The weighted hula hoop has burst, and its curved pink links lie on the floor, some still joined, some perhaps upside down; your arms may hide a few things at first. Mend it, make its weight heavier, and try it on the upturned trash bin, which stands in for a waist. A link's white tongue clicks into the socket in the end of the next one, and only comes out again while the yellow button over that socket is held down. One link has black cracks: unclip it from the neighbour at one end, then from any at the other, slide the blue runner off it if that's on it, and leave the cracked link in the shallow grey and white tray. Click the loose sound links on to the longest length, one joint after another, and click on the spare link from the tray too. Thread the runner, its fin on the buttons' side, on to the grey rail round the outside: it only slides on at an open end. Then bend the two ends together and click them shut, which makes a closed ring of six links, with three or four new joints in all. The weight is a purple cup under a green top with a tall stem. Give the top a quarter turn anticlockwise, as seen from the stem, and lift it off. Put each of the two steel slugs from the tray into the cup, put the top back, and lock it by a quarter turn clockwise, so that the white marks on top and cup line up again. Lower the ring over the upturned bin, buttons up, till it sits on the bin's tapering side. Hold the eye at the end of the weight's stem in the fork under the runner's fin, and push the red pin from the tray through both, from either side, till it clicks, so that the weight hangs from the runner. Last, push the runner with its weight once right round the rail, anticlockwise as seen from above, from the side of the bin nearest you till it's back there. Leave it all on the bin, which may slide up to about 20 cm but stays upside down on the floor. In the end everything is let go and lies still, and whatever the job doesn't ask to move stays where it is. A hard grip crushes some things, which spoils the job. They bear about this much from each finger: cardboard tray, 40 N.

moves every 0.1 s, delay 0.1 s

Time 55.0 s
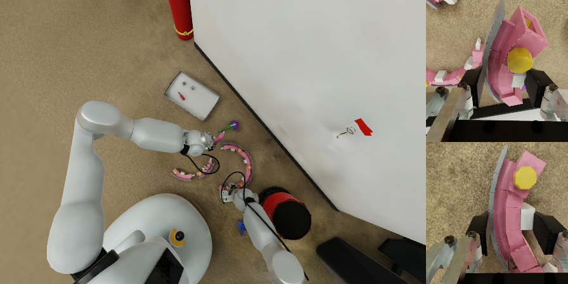C586 R517816198485599497497502600047e553667155 L499783264528595511470498595046e403662276

R512499504501494500490 L508494479499508499490
R517499503500490500490 L509494472499511499490
R522499503500488499490 L512492464498513499490e516492505
R524499505501488499490e500502498 L510497464499514499490e519492505
R523499506501488500490e500504496 L506504467500514498490
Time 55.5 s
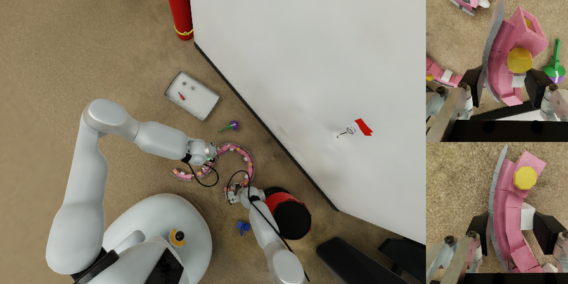C586 R523816198485599495481502598047e552667155 L502781252531595504486500599046e408660277

R520499506501490500490 L503508468499512499490
R517499506500491499490 L501512468498512499490
R515499506500492500490 L500516468499513498490e518502499
R516499506501492500490e498504499 L496520469499512499490e519503499
R512499505501495499490e500505494 L497511483500507500490
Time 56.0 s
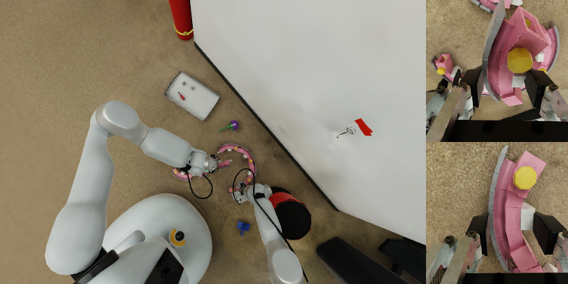C586 R533816199486599492461502592047e552668156 L503788233534594495512502599046e417662277

R504499504 L500511485500507499490
R501499503500498501490 L500516477500510497490
R504499502 L496521467499512498490
R503500503 L496513481499507500490
R501500503e500505494 L498512483499507499490
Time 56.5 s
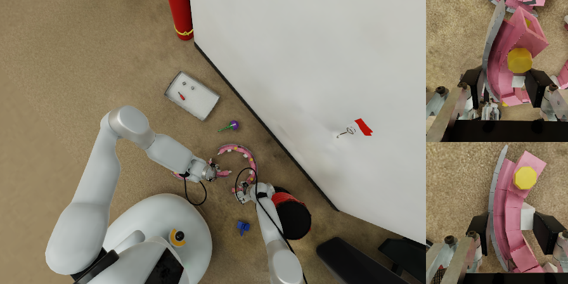C586 R535816199486599492460502591047e551669154 L502795222535593489527502596046e423666274

R500499502e501506492 L500516478500510497490
R499499502 L496520468500512498490
R499499502 L497513481500507499490
R499499502 L499510486499506498490
R500499502 L500511486500507498490
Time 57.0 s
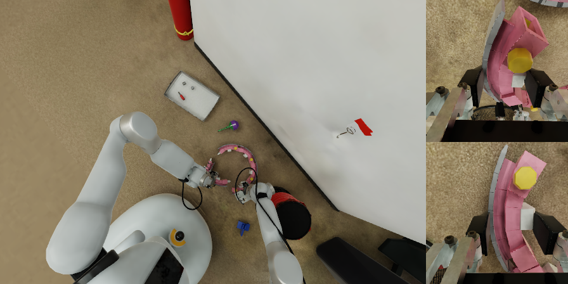C586 R535816199486599492459502591047e551671152 L502802212538591483541500591046e428671271

R501499502 L497512482500507499490
R501499502e501505493 L499509485500506499490
R501499502e501506492 L499508490500504499490
L500505493
L498504494500502499490
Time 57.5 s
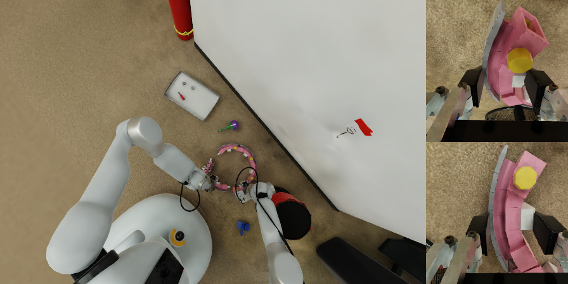C586 R535816200486599492459501591047e551672151 L501807205538590480549499587046e431674269

L500504494500503499490
L499504494500503500490
L500504494500503500490
L500504494500502499490
Re500505492 L500503496
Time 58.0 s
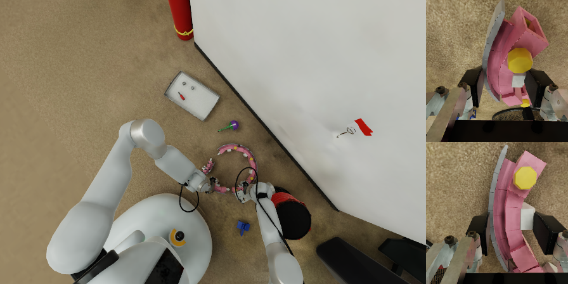C586 R535816200486599492459501591047e551672151 L501809202538590478554498584046e433675268

Re500505493
hold
hold
hold
hold
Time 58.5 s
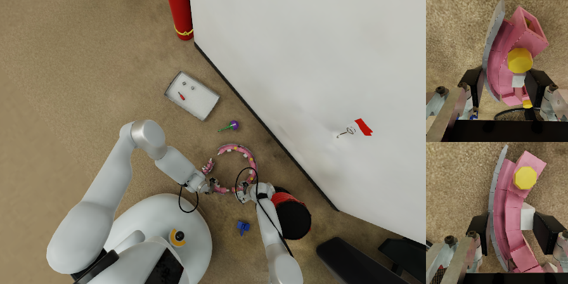C586 R535816199486599492459501591047e551673149 L500809202538590478554498584046e433676267

hold
hold
hold
hold
L504503500499501501490
L508507500498502502490
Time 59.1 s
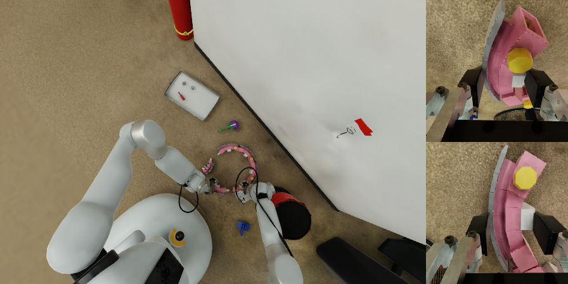C586 R535816200486599492459501591047e551673149 L500810201538590477554499584046e434676267

L509512502
L508515503
L506512500
L506507498
L509503499
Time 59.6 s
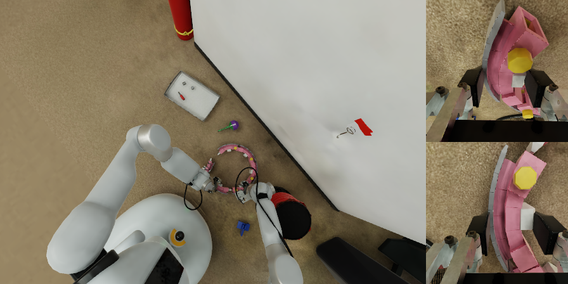C586 R535816200486599492459501591047e551673149 L505815202537590476555500583046e438679264

L510502499
L510501498
L511500497
L512499497
R497500501 L513499497
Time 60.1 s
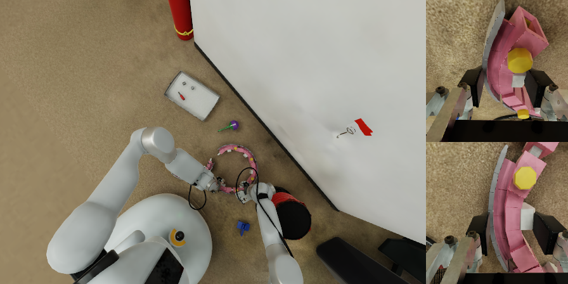C586 R536816199487599492459502591047e551673149 L509816202536590476555500583046e440680262

R496500501 L510499498
R496499502 L508499498
R496499502 L506498498
R496499501 L505497498
R496499501 L504497498
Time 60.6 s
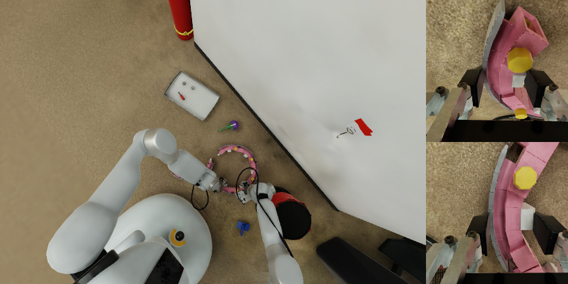C586 R536816199487599492460502591047e551673149 L511816202536590476555500583046e442680261

R496499502 L503497498
R496500502 L499497499
R497500502 L496497499
L498498499
L497498498
L495498498
L492499498
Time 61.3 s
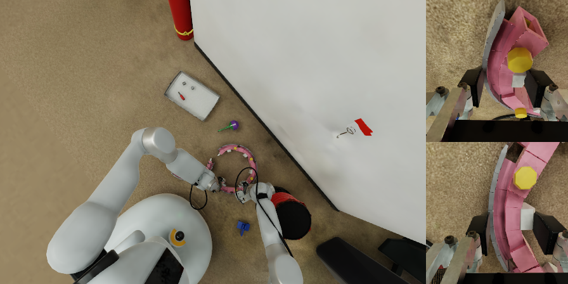C586 R534816200486599492459501591047e551673149 L509816202536590476555500584046e441680262

R503500499 L494499497
R505500498 L494499496
R505500498 L493500496
R505500498 L494500496
R505501498 L494500496
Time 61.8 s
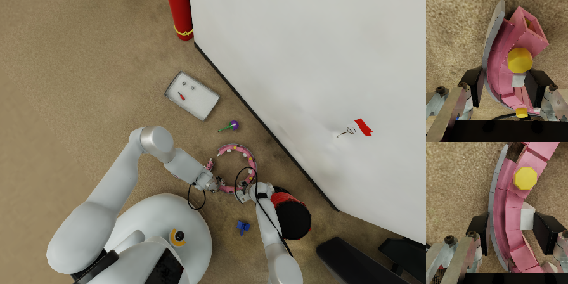C586 R533816200485599493459501591047e551674149 L508815202537590476555499584046e439679263

R505501498 L494501496
R504500498 L495501497
R504500498 L495501497
R504500498 L494501497
R503500499 L494501497
R503500499 L494501497
R503500499 L495501497
R503500499 L495501497
R503500499 L495501497
R503500499 L495501497
R503500499 L495501497
R503500499 L495501497
R503500499 L495501497
R503500499 L495501497
R503500499 L495501497
R503500499 L495501497
R503500499 L495501497
R503500499500500499514 L495501497499501502514
R503500499 L495501497
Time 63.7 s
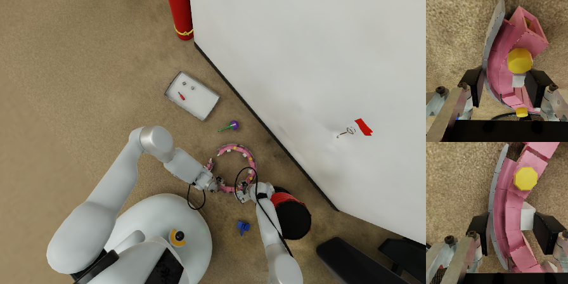C586 R534816200486599493459501591047e551674149 L508815202537590476555500584047e439679263

R502500499500500500496 L496502499499500501496
R495500501500499501491 L501501502500499500490
R495500501500499501493 L501501503500499500492
R496500500 L501500502
R497500500 L501500502
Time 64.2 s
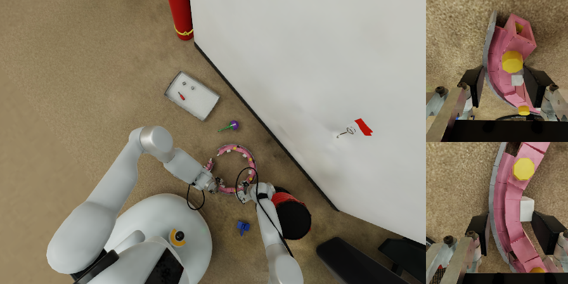C586 R536816200487599492459502591048e551673149 L506815201536590475555501583047e439679263

R497500500 L501500502
R497500500 L501500502
R498500500500500500518 L501500502501500500519
R499500500500500500518 L501500501501500500519
R499500500500500500513 L501499499500500500513
hold
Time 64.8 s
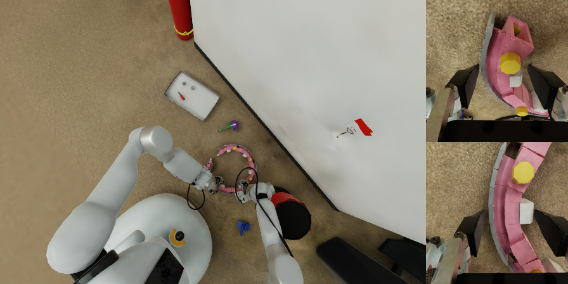C586 R535816199487599492459502591065e551673149 L506815202536590475555501584065e439679263

hold
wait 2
R501498500 L499498500
R501496501 L499497501
R503485501 L494487505
R506474501501500499500 L490477509
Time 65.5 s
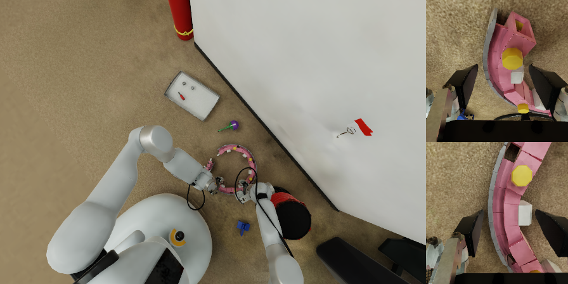C586 R535814199487599492459502591065e554671146 L506813202536590475555501583065e437677265

R503471495505497499494 L484474511500495501500
R497472487508494499494e523480464 L480475511501491501500
R489484474510491497490e520485455 L478484509501487501500
R482493471513490497493 L480491508500485501500
R481497477508492499500 L484498503500490502500
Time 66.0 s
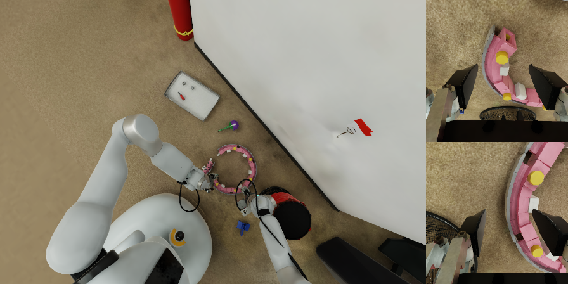C586 R535804191493600506449491585055e562663132 L498803208538591484539500592065e426672271

R485498474507493498494 L484499505500489501500
R487498475511490496495 L484497508500485500500
R488500471507493498500 L482500506500488501500
R485500473507493498494 L485499504500489501500
R488498472511490495494 L484497507501485500500
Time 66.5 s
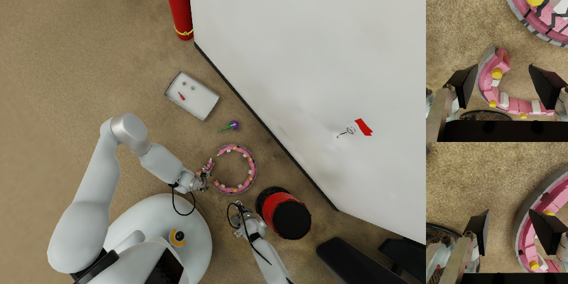C586 R531804180498598521437482575049e565660117 L491803212539592493519500598065e416674271

R487501471507493497500 L485499506500488500500
R484501471506494497493e497502473 L484499503499489499500
R488498473510491494494e495502469 L484498510501485498500
R487501471506494496500 L482500506500488500500
R486501472506494496494 L484499504500489500500
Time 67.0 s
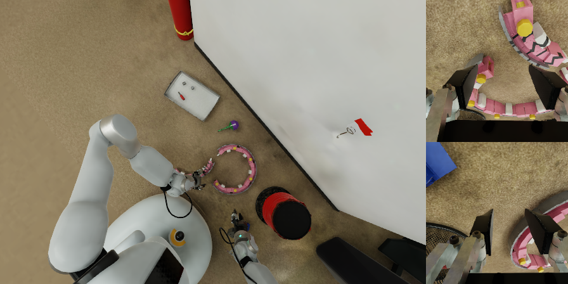C586 R527805166503594534426479564041e564660105 L484802216541591503497499600065e407675269

R488499472510491493495 L484497509501485498500
R488503468506494496500 L484500505500489499500e479503494
R490503469506494495500 L486501503499492500500e483503495
R497499471511491491500 L490499506500491498500
R497504469505494495500e490505474 L491500504500494499500
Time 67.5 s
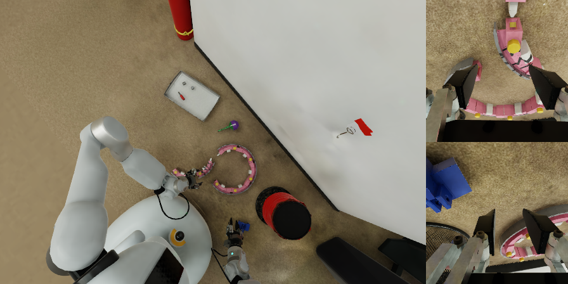C586 R523804153508584553414479547036e561661095 L478801220542590512475499597065e400677267

R505505469504495494500e488504470 L494501500
R514500475510493490500
R510504472505495493500 L498500501
R512506471504495493500e487504475 L498500501
R515501476508494491500e483505471
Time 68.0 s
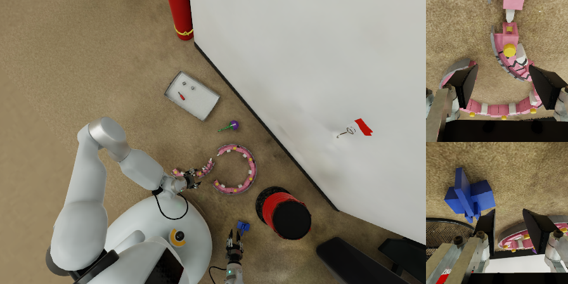C586 R526805142511576564407485534036e556664084 L477801220542590512474499597065e398677267

R516505469505497492500
R512504478504497493500
R511502484504496493500e478503468
R511502482503497494500e475502465
R511503484503499496500
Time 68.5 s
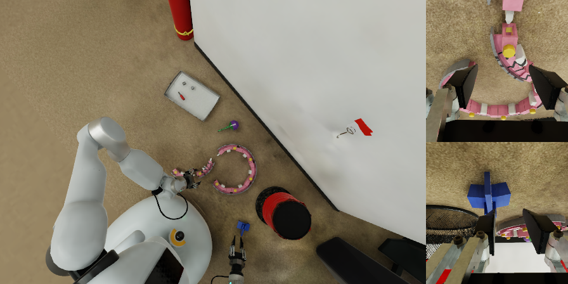C586 R531806131515568572404493526036e547666071 L477801220542590512474499597065e398677267

R509502488502499497500
R507501491501499497500
R506501492501499497500e484501484
R505501492502499497500
R507501489501499497500
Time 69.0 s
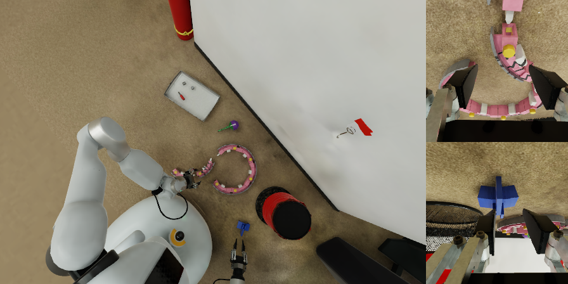C586 R533806128516565575403496524036e539667063 L477801220542590512474499597065e398677267

R507501490501499497500
R505500494e486501489
R503501496
hold
hold
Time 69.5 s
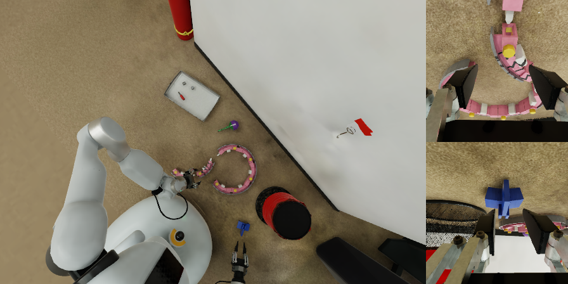C586 R535807126518563576403499524036e533668058 L477801220542590512474499597065e398677267

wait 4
R501504503501501500500 L500505500
R501508505502503499500 L500510501
R503513511503504499500e481520499 L501519500
R504516513502504499500 L502523499
R505511508501503499500 L501517499
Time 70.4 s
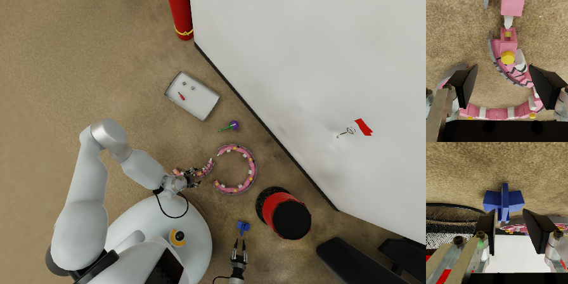C586 R535812130521560577404499527036e528673058 L477807220542590513473499596065e399679265

R505509506 L501515499
R506509508e488510500 L502515499
R506507511e486511499 L501514499
R506505506 L501511499
R504504502 L501507498
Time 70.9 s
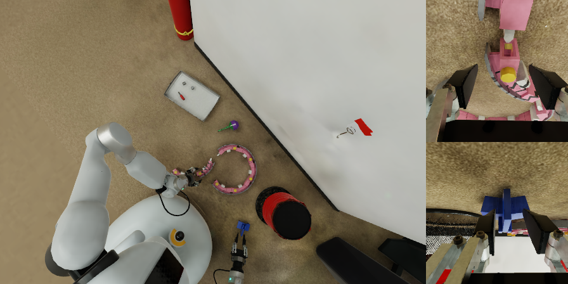C586 R537816134522560577404499528036e523679059 L477813221542590513473499596065e402683263

R502503503 L501506498500501500495
R503503505e490506499 L501507498501501500495
R504503506e488507498 L501509497
R504503504 L500508497
R503502502500501499477 L500505499499500500478
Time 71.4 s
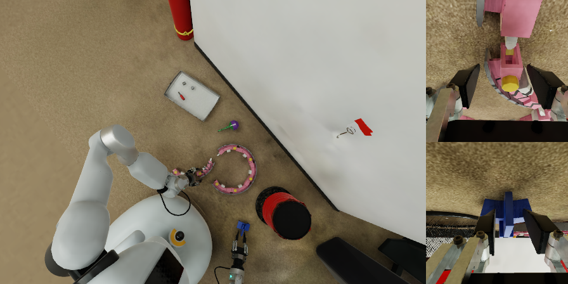C586 R538817136522560577404499528036e520681059 L478817221542590514474498596061e403685262

R501502502501501500477 L500504498499500500478
R501501501501501500471 L500503498500500500463
R502500500500500500483e495501498 L501502498500501500474
R502499500500500500493e496500497 L501501498500501500479
R502499500500501500493 L501501498500501500479
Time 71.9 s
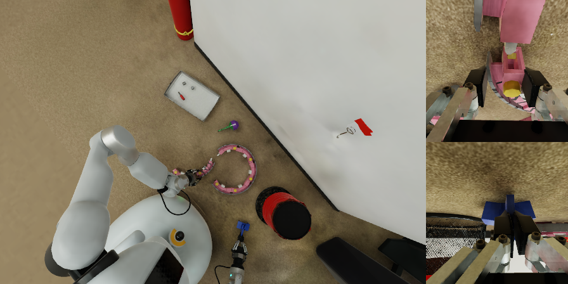C586 R538818136522560577404499529008e519682059 L478817221542590514473498596039e403685261

R500499501500500500493 L501501498500501500479
L500501498
hold
hold
hold
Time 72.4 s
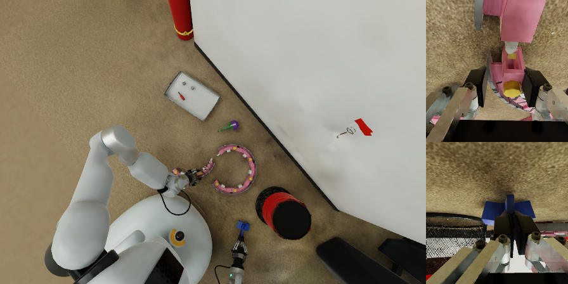C586 R538818137523560577404499529008e519682058 L478817221542590514474498596039e403685261

hold
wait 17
R500495500 L500496498
R500490500 L500491498
R500482501500501502493 L500478503499498499490
R499475502500502504493e501480485 L500468508499497499490
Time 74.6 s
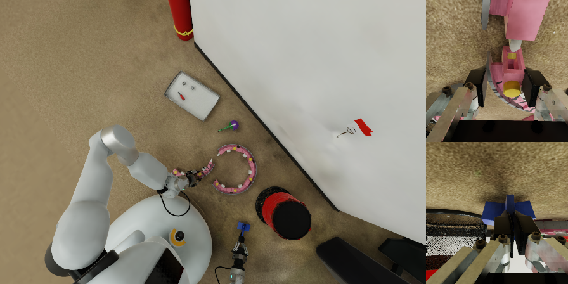C586 R538815136522561576404499529008e520679057 L478815220542590513474498597039e402684262

R499478504501505509493e500482486 L500468518499492498490
R498484506501507513493 L502472524498488496490
R498492507500507514493 L499482533498485495490
R499496506500507515493 L498489537498483494490
R499497505501504510493 L498494525499489496490
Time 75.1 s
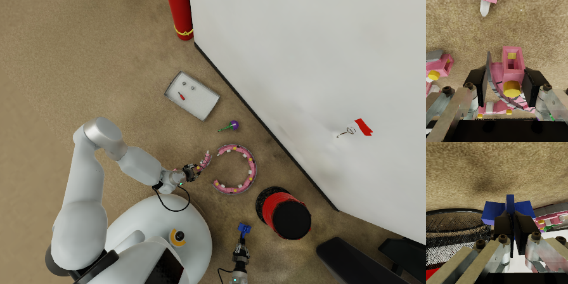C586 R535808137516566574411477539008e522671052 L477803233544588519453504588039e394675266

R502497505500505509493 L497495525498489497490
R500499504499507514493e498498498 L498493531497485495490
R501497506500505510493e498499498 L497494529499489496490
R503498504499506509493 L496495527498489496490e485494497
R498499503498507514493 L497493531497485494490e483494497
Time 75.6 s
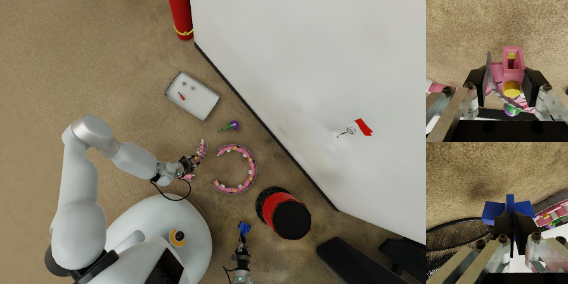C586 R535807139510569572420463547008e522670052 L475801244545586524439510578039e388672267

R501497504500505509493 L497494529499488496490
R503497506500506509493 L497494528499489496490
R499499505498508514493 L498493532497486493490
R502497505499505509493 L496495529499490495490
R504497505499505508493 L496495529499490495490
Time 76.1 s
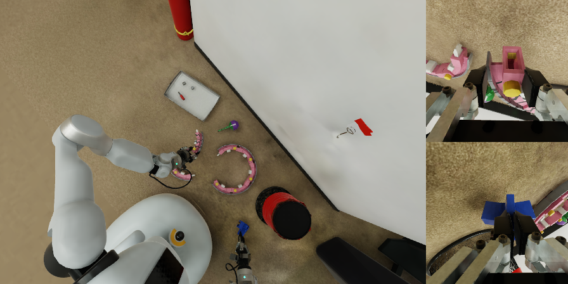C586 R533806140503572569437448557008e524669052 L474798260547583531423520561039e382669266

R500499504497508513493 L497493531497486493490
R502498506499505509493 L496493529499489495490
R503497506499505508493 L497494529498490495490
R501499503497508513493 L497493532496487493490
R502499504498506509493 L496493531499489495490
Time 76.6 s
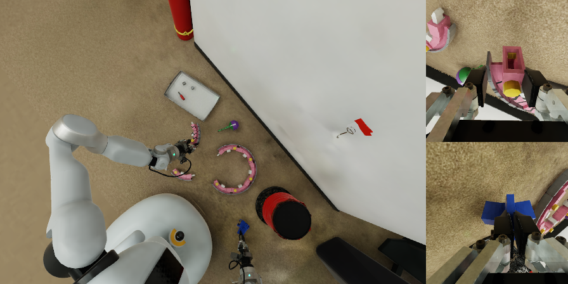C586 R531806142494575565457439567008e525669053 L473796273548580536415533541039e378667265

R504499505498506508493 L496493529499489494490e490499494
R500499504496508513493 L497493531497487492490e488500493
R502499504497506509493 L495494530499490495490
R503499505497506508493 L496493531499490494490
R500499504496508512493 L497492533497487491490
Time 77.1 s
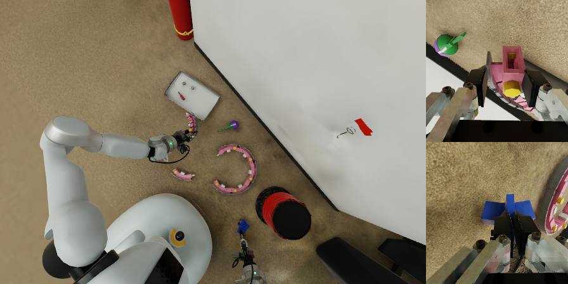C586 R531805143489577562474437573008e525670053 L471794285549577541413542525039e374666263

R502498505498506508493 L495493529499490494490
R503499504497506508493 L495493530498490494490
R499500503495509513493 L497493533496488491490
R503499505497506508493 L496493530499491493490
R503500504496506508493 L494493530499491494490
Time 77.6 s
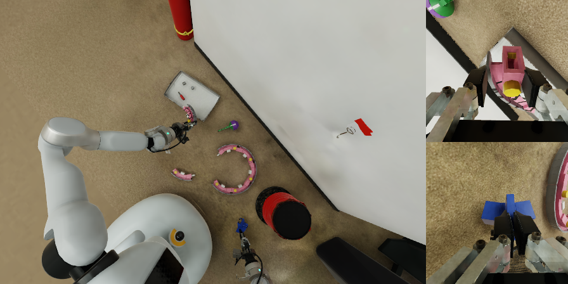C586 R530803145481579559496439579008e526671055 L470791300551573546417555505039e372666262

R500500504495509512493 L495493532496488491490
R502499505497506508493 L497493528498491493490e495504494
R503500503496506508493 L496494528498491493490e495506493
R501500503494508512493 L497494531496488490490
R502500504496506508493e509501507 L497493528498491493490
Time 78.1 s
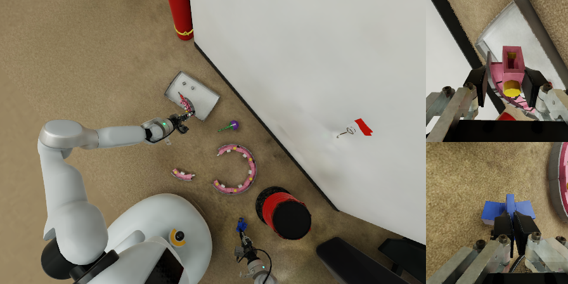C586 R529802146473579555517448584008e527673057 L467788313552569551426566487039e371668260

R503500505496506507493e511499507 L496493528498492493490
R499500502493508511493 L497493531496489489490
R500500502495505508493 L496493528498491492490
R500500503495505508493 L496493528498492493490
R499500503493508512493 L497493532496490489490
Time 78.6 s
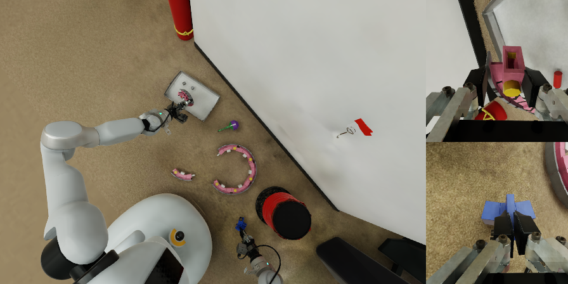C586 R529801148466579550536462585008e530675060 L465786328553564555441575470039e371671259

R501500504496506508493 L497493528498492492490
R501500503495506507493 L495494529498492492490
R499500502492508511493e509502509 L497493532496490488490
R500500504495506508493e509501509 L496492528498492492490
R502501502494505507493 L496491530498492492490
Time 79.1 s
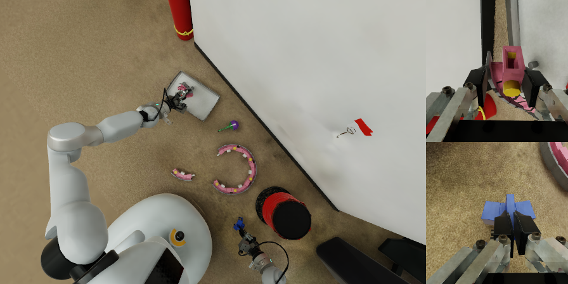C586 R529800150459578548552477582008e532677064 L462783342554559560459581457039e374675257

R498501501491507511493 L499491532496490488490
R501500504494506507493 L497491529498492491490
R502501503496505505493 L496493526499494493490
R499500501495505507493 L498495524498494492490
R500500503495504506493 L498495524498494493490
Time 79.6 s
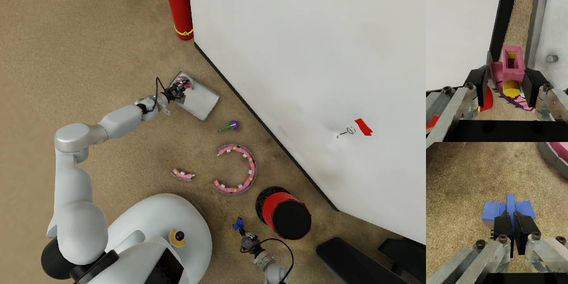C586 R529800151452576544561493579008e534678066 L461782352555555563477582448039e377678257

R501501502497503503493 L497495518499495495490
R501501502499502502493 L498499513499497496490
R500501500499501502493 L500503509499498497490
R500500501499501502493 L500504510500497498490
L500502509500498498490
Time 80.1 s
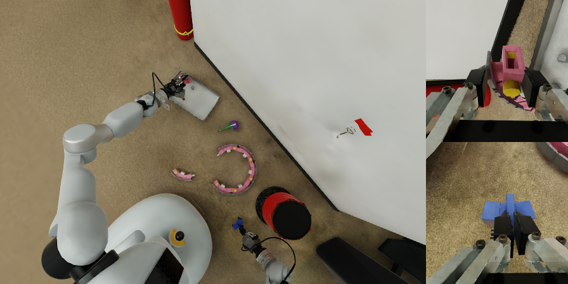C586 R529799152450575542565500576008e534679068 L460783359555553565486582445039e382682256

L501500507
L499500506
L501503503
L502504502
L502501502
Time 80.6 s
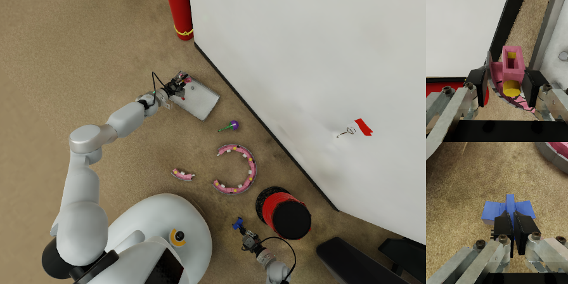C586 R529799152450575542565500576008e534680068 L460786360555552565488582444039e385684256

L500498503
L501496502
L502496502
L502497502
L500497503
